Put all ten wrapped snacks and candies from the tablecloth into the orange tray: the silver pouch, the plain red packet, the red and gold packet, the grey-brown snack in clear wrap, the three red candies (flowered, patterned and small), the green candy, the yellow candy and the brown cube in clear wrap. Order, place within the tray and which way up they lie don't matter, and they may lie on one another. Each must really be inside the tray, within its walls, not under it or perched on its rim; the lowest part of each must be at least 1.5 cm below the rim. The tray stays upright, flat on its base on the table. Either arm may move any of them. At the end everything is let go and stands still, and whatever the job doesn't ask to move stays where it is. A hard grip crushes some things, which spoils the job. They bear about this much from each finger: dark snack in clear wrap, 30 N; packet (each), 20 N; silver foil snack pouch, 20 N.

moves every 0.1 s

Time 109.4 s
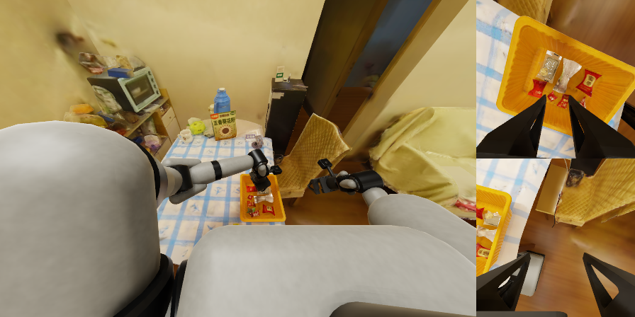C546 R599642342486587548596500527089e603594238 L529650339523597508536499407037e457569295

L447499454501510499500
L448505452501510498500
L450505453501511498500
L452505455501511498500
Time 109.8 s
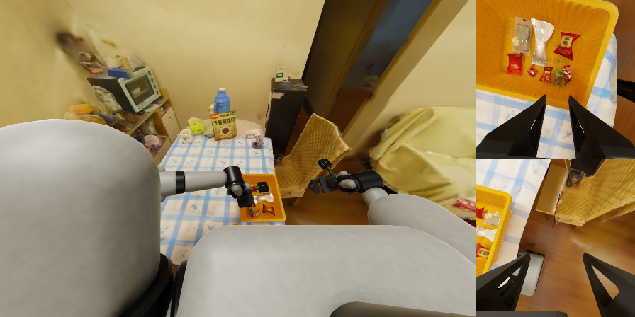C546 R599642342486587548596500527089e603594238 L512652318529596505520499402037e436561285

L452504455501510498500
L454509454500510498500
L456514453500511498500
L475528471500508498500
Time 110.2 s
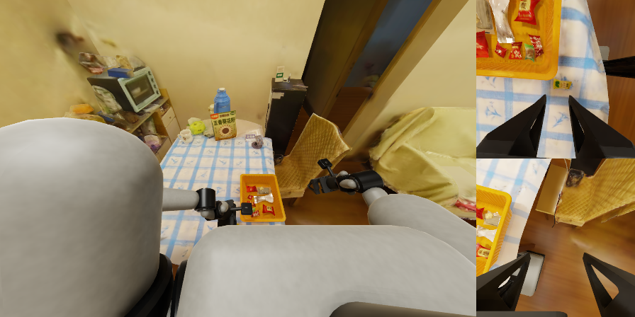C546 R598642342486587548596500527089e603594238 L496657300533594501504499400037e425552275

L494540487499505499500
L508535499500503499500
L516524500e510527501
L512510503e505516499
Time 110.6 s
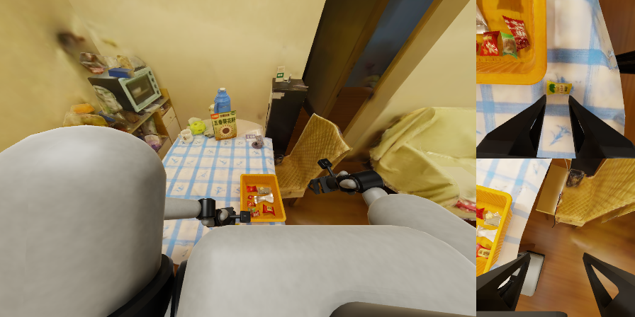C546 R599642342486587548596500527089e603594238 L498669300534594500500500400037e427560274

L504503499
L500501497
L499500497
L499500497
L499500498
L499501498
hold
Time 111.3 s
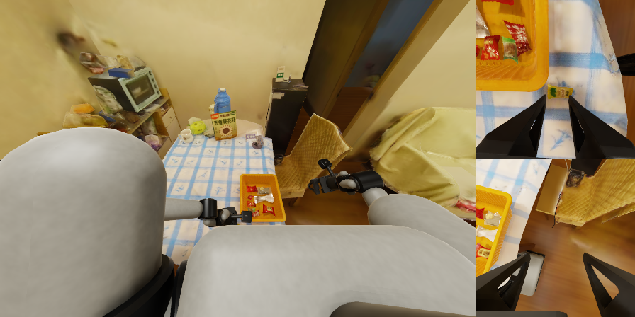C546 R599642342486587548596500527089e603594238 L499670300535594500500500400037e427561274

hold
hold
hold
L500500500500500500531
L501502499500500500531
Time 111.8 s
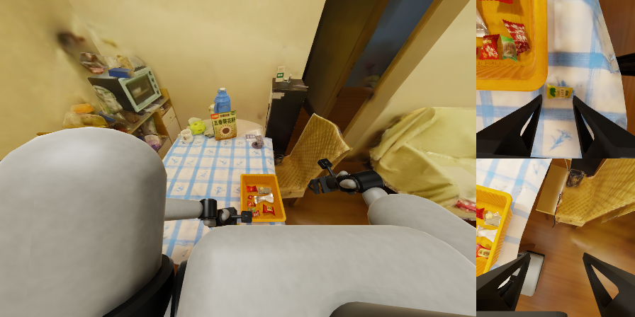C546 R599642342486587548596500527089e603594238 L499670299535594499500499400058e428561274

L501503499501500500517
L501503498
L503506500
L505510501
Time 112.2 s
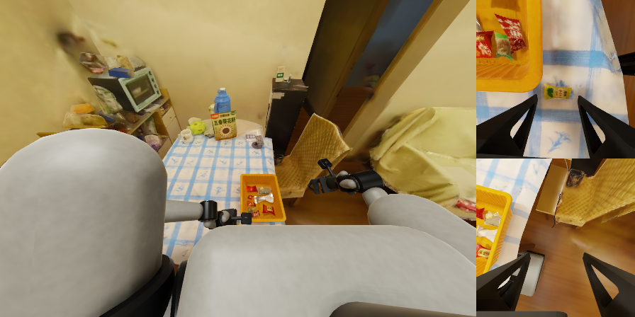C546 R599642342486587548596500527089e603594238 L498672299534594500500499400067e428562274

L506511500
L508508501
L506503504
L504499504
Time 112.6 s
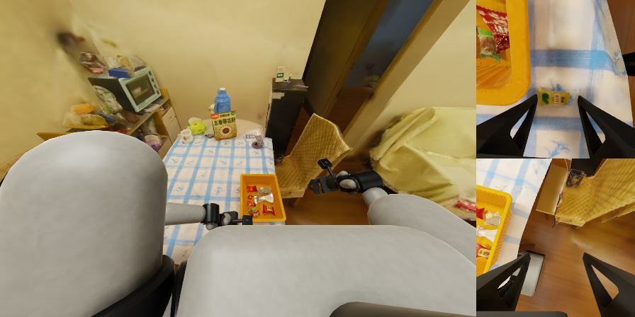C546 R599642342486587548596500527089e603594238 L499676297533594499500499400067e430566274

L503498504
L503498504
L503498504
L503498504
L502498504
L502499502
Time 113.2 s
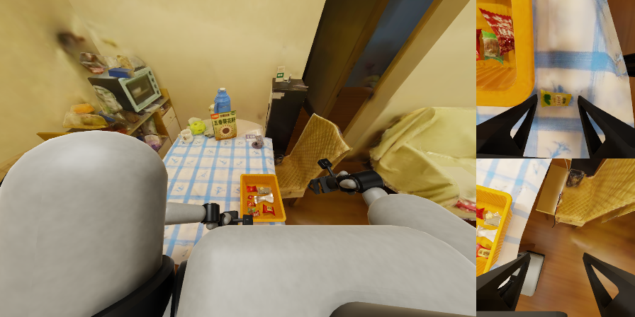C546 R599642342486587548596500527089e603594238 L500675298534594499500499400067e430566274

hold
hold
hold
hold
L500499500500500500465
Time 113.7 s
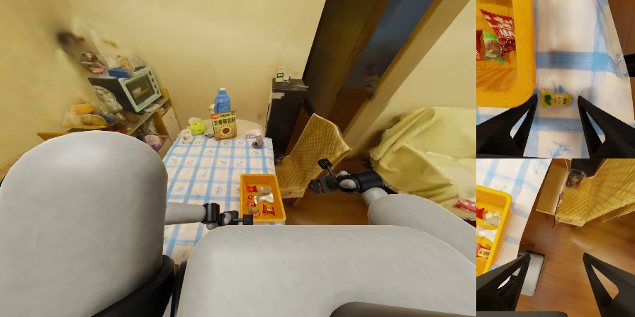C546 R599642342486587548596500527089e603594238 L500675298534594500500500400060e430566274

L500499501500500500465
L500499500500500500479
L500499500500500500495
L500499500500500500495
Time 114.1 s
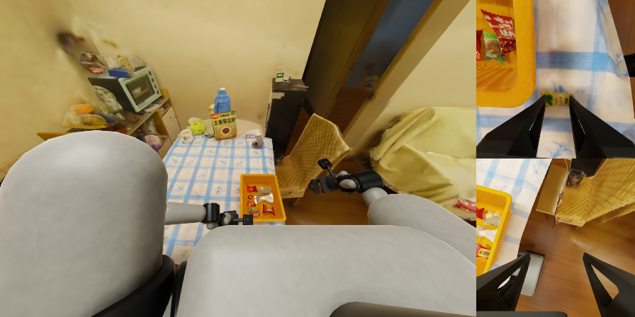C546 R599642342486587548596500527089e603594238 L500675298534594500500500400038e429565274

L500499500500500500495
L495490496500500500507
L491480492
L482464489
L475455485
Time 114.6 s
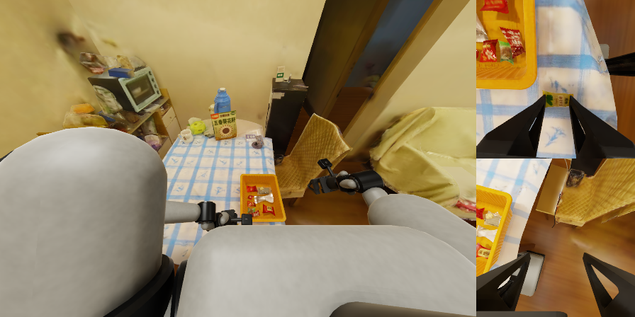C546 R599642342486587548596500527089e603594238 L498665295536593500499500400038e425558273

L486452503
L499452522
L521465538
L532479549
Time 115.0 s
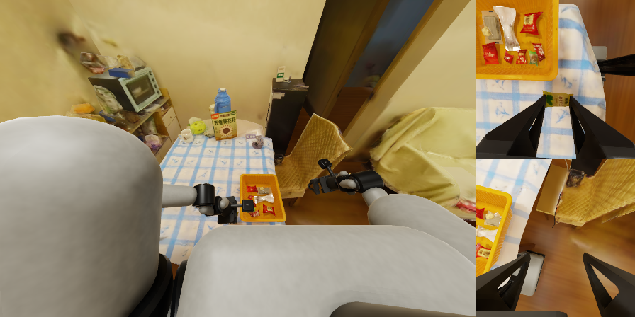C546 R599642342486587548596500527089e603594238 L499650302535594500500500400038e423548273

L537489549
L541490545
L538506545
L536520542
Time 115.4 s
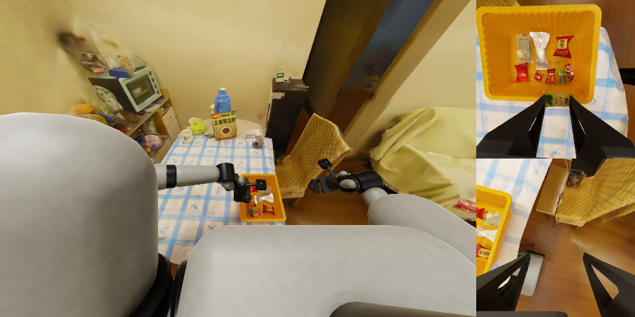C546 R599642342486587548596500527089e603594238 L514649327534594502501501400038e436556286

L524537523
L517548505
L507543495497500500500e516531496
L503532492497500500500e510523494
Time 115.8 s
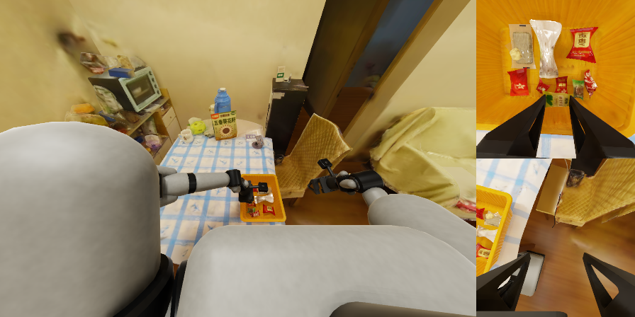C546 R599642342486587548596500527089e603594238 L518666331533594501501500400038e445568289

L505513495
L503503497
hold
hold
hold
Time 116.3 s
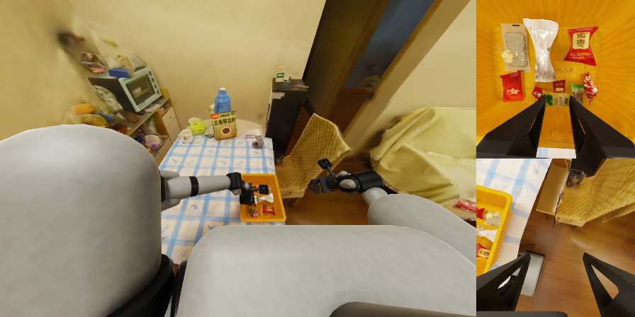C546 R599642342486587548596500527089e603594238 L519668331534594500501500400038e446570288

L500499500499500500514
L500498500499500500510
L500490499500500502505
L499483499500500504500
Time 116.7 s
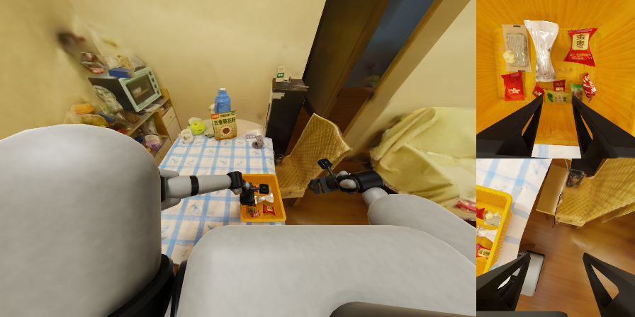C546 R599642342486587548596500527089e603594238 L520665331533594500501500400049e446568289

L497466502500501511500
L492458501499500518500
L492450508500501519500
L490448512501502519500
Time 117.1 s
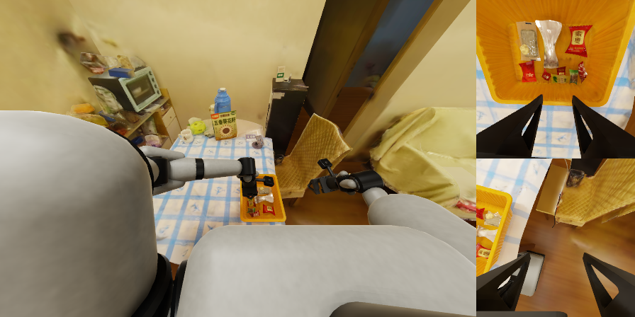C546 R599642342486587548596500527089e603594238 L516649333509600499501499400049e449558296

L483466513501501514500
L483482512501501507500
L488496504499500503500
L491501499
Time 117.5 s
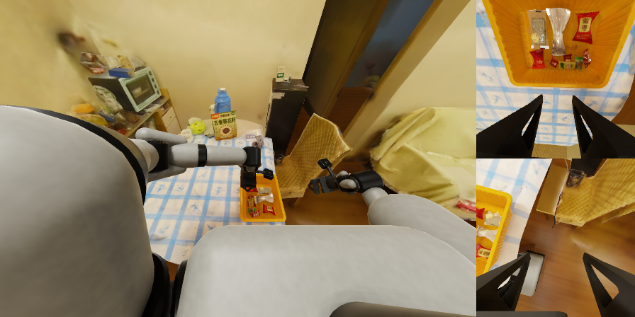C546 R599642342486587548596500527089e603594238 L512641337501600500501500400049e451550299

L495502498
L496502498
L496501498
L496501498
L496501498
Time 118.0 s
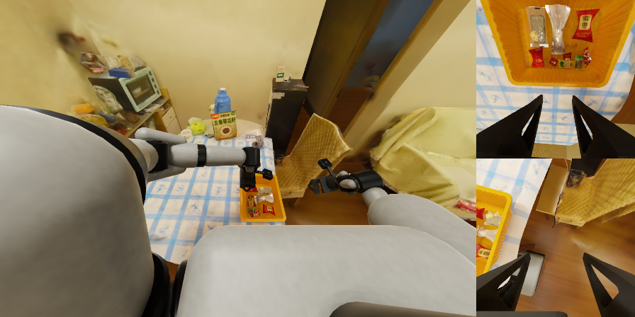C546 R599642342486587548596500527089e603594238 L511641337500600499501499400049e451550299

L498500499
hold
hold
hold
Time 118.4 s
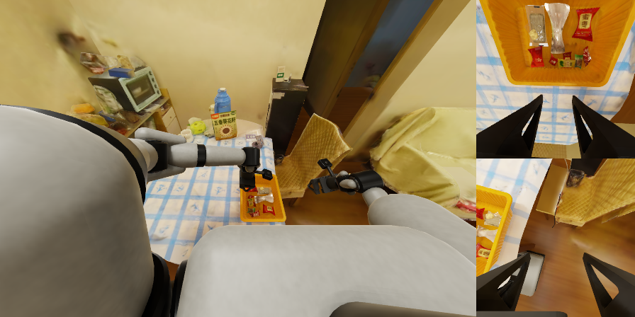C546 R599642342486587548596500527089e603594238 L511641337500600499501499400049e451550299

hold
hold
hold
hold
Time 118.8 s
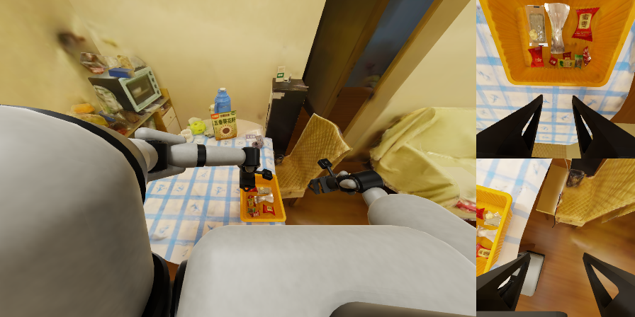C546 R599642342486587548596500527089e603594238 L511641337500600499501499400049e451550299

hold
hold
hold
hold
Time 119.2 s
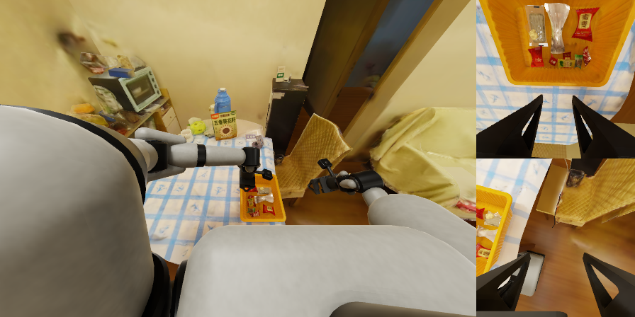C546 R599642342486587548596500527089e603594238 L511641337500600499501499400049e451550299

done
